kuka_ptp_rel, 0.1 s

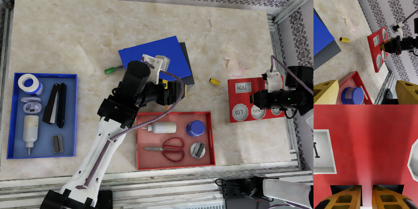R joints -7 90 68 -54 -3 -11, 329 -337 117, 26 1 -97, 7 -100 1, 10. L joints -23 91 62 -1 44 -37, 344 11 222, 27 -89 -36, -41 -45 80, 60. Camera 153 202 860, 20 -19 -96, -5 -98 19

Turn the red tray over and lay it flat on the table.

R: PTP_REL {A1 -0.90, A2 1.64, A3 0.20, A4 0.15, A5 0.35, A6 -0.38}
R: GRIP(0.0)
L: PTP_REL {A1 0.57, A2 0.03, A3 1.03, A4 -2.52, A5 -1.32, A6 0.55}
L: GRIP(60.1)
